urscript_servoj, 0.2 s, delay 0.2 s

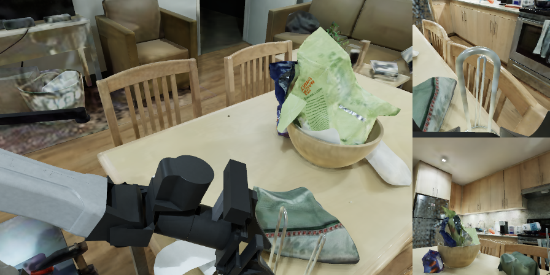R joints -24 83 45 17 16 5, 372 -211 163, 71 -61 -34, -65 -76 2, 54. Camera 134 -363 603, 49 64 -59, 79 -61 0
servoj([-0.4163, 1.4451, 0.7890, 0.2977, 0.2766, 0.0876])
rq_move(68)

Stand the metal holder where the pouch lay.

servoj([-0.4182, 1.4807, 0.8409, 0.3053, 0.2759, 0.0840])
rq_move(132)
